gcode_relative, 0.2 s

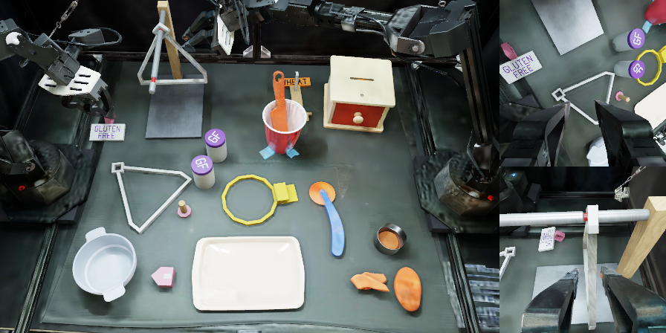R 272 156 205, 0 91 -42, 100 0 1, 22. L 76 306 183, 5 -39 -92, -40 -85 33, 29. Camera -427 -3 812, 52 1 -85, 3 -100 0

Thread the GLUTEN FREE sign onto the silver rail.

T1 G91 G1 X0.5 Y0.2 Z0.3 A0.0 B0.0 C0.0 S22.2
T2 G91 G1 X17.7 Y9.9 Z-14.5 A3.3 B-1.0 C4.9 S28.2
